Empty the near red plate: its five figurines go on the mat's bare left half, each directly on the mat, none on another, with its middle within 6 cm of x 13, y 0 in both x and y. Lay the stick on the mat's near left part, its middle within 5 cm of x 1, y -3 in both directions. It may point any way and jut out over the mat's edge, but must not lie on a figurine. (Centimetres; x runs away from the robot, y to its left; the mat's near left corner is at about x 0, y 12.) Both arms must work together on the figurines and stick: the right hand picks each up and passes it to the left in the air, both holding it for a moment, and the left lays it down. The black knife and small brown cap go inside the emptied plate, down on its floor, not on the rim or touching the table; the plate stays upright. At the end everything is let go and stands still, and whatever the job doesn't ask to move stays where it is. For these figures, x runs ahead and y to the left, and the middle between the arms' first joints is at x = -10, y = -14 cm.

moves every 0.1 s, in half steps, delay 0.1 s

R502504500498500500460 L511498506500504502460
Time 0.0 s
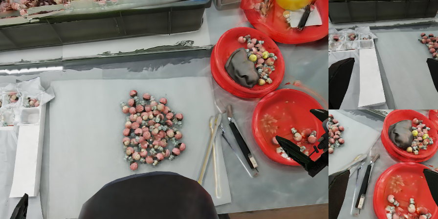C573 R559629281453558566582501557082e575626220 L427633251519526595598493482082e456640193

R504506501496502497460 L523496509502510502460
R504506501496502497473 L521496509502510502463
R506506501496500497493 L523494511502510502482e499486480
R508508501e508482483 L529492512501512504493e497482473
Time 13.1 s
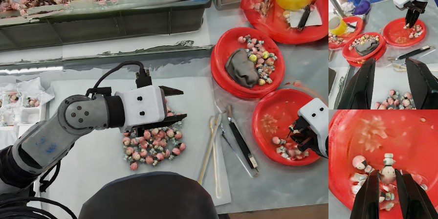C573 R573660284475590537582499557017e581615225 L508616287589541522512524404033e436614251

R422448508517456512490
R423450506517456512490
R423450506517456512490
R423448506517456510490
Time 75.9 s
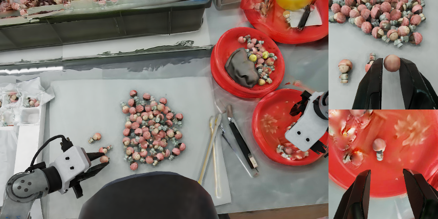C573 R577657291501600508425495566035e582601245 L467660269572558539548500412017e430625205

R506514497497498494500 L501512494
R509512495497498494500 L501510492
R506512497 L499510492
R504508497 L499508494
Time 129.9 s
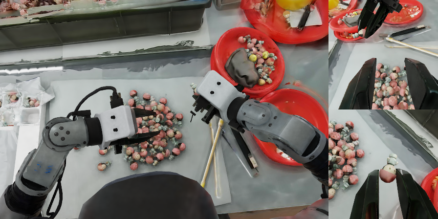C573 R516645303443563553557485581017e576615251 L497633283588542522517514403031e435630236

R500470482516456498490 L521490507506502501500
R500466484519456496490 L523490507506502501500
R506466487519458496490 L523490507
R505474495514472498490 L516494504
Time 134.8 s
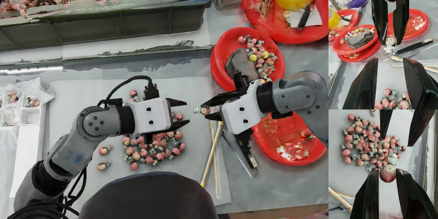C573 R518632288423564502467458585017e580605249 L511629287589540522513523404028e443630247

L512506504
L512504504
L510504501
L508502501
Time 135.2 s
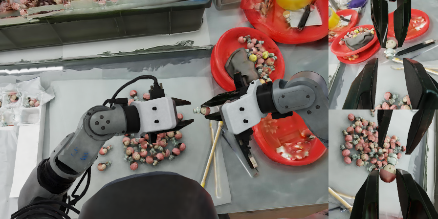C573 R518632288423564502467458585017e580605249 L513630288589540522513523404027e445630248

L506502503
L508502501
L510502501
L510502501
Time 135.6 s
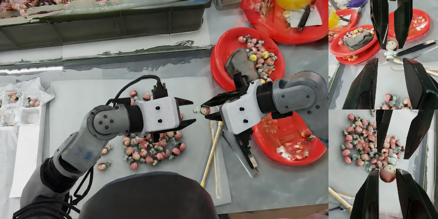C573 R518632288423564502467458585017e580605249 L514631288589540522513523404027e446630248

L510502503
L510502503
L508500501
L508500501
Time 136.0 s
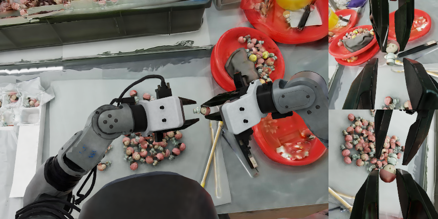C573 R518632288423564502467458585017e580605249 L516632289589540522513523404027e447631249

L508500501
L506500501
hold
hold
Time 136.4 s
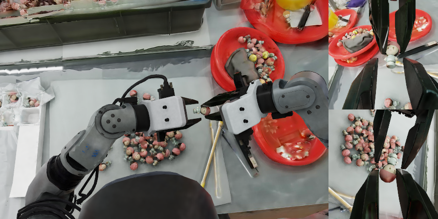C573 R518632288423564502467458585017e580605249 L517632289589541522513523404027e447631249

hold
L502498500502500500473
L502500500502500500473
L500500498500500500485
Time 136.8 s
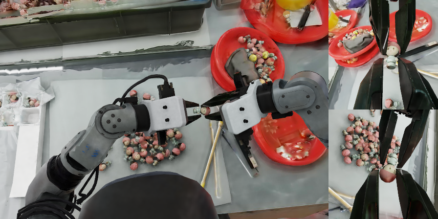C573 R518632288423564502467458585017e580605249 L517632289589540522513524404013e447631249

L501500496500500500491
L501500496500500500491
L501500496500500500491
hold
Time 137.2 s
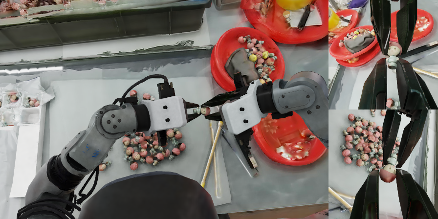C573 R518632288423564502467458585017e580605249 L517632289589540523514525404010e447631249

hold
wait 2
R500498500500500500514
R500500500500500500514
R500500500500500502511
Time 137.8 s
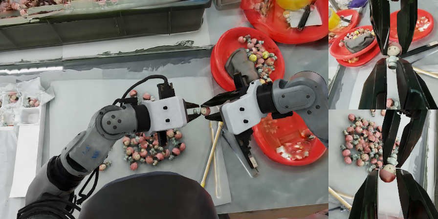C573 R518632288423564502467458585023e580605249 L517632289589540523514525404010e447631249

hold
hold
hold
hold
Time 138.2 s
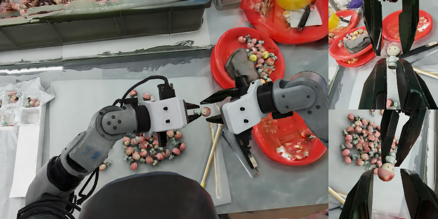C573 R518633288423564502467458585029e580605249 L517632289589540523513525404010e447631249

R508496501500502500500 L496498501
R518496504 L492498499
R526498505494512501521 L482498498
R527500506489522505521 L474498495498498500491
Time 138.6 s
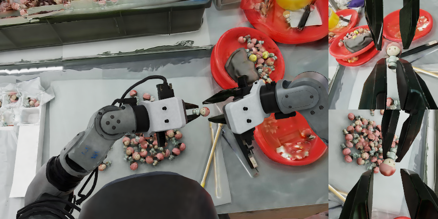C573 R520632288423564503469459586033e581605247 L516632289588541523514525404010e447631249

R520504505489528505512 L471498490
R508502503491526505500 L471498490498498500491
R500504502492524503500 L469500490498496500491
R500504502494518501500 L479498493
